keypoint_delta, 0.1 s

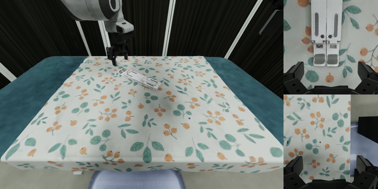R 238 53 177, -1 100 -2, -4 -2 -100, 85. L -120 280 543, 1 100 -1, -56 0 -83, 85. Camera 361, 0 71 71, 100 0 0

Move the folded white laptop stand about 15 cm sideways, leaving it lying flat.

L502505503497500503499500501
